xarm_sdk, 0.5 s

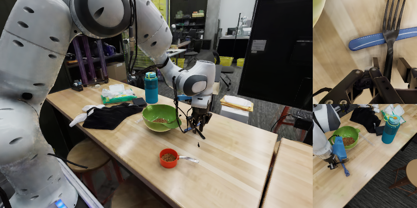R 595 -237 15, 0 0 -100, 86 -51 0, 37. Camera -27 -459 497, 70 54 -46, 60 -80 -2
arm.set_servo_cartesian([595.3, -237.4, 15.1, -179.8, 0.2, 59.2])
arm.set_gripper_position(354)

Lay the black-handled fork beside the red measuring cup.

arm.set_servo_cartesian([595.4, -237.2, 15.1, -179.8, 0.1, 59.2])
arm.set_gripper_position(4)
